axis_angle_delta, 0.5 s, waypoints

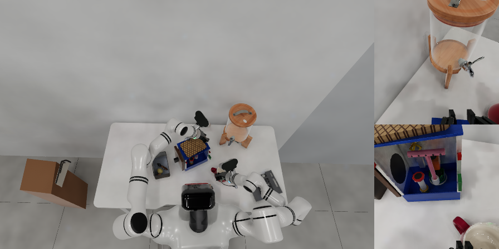R 312 -150 82, 39 33 -86, 40 -90 -16, 7. L 486 -79 235, 25 -46 -85, -87 -48 0, 25. Camera -93 44 1396, 50 -1 -87, -3 -100 0

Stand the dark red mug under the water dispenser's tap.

right position: 9.0 -2.7 0.9; rotation: -0.01 -0.44 0.90 2.3; gripper: 0.0
left position: 0.0 0.0 0.0; gripper: 2.6
